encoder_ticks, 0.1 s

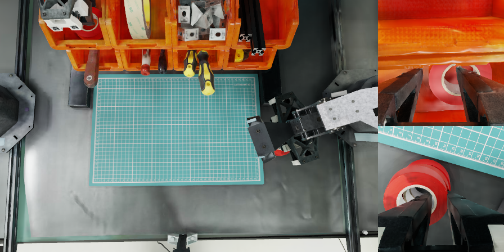R joints 16 -11 52 1 44 -2, -68 -236 61, -3 7 -100, 95 30 -1, 15. L joints 26 -8 11 -2 82 26, 141 165 246, -1 -10 -99, -100 1 1, 33. Camera -146 -6 678, 16 -2 -99, -2 -100 2
2226,1922,2639,2054,2550,2029,15,2345,1959,2169,2022,2985,2344,33

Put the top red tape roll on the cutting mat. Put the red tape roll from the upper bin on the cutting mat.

2226,1922,2639,2054,2550,2029,0,2346,1961,2166,2020,2988,2346,0
